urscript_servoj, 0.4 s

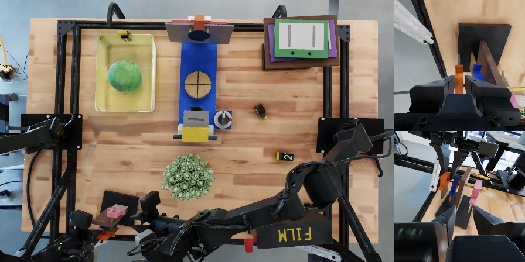R joints 27 144 122 -9 21 -1, -253 174 132, -5 88 -48, 97 16 19, 24. L joints -70 100 75 -57 -17 -59, -306 293 107, -3 -31 -95, 99 -16 2, 12. Camera -14 -5 737, 3 2 -100, 2 -100 -2
servoj([0.4739, 2.5079, 2.1310, -0.1588, 0.3690, -0.0185]) # right
rq_move(178) # right
servoj([-1.2133, 1.7452, 1.3040, -0.9918, -0.3047, -1.0317]) # left
rq_move(217) # left

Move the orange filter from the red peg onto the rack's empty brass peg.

rq_move(177) # right
servoj([-1.2152, 1.7461, 1.3155, -0.9344, -0.2543, -1.0360]) # left
rq_move(255) # left
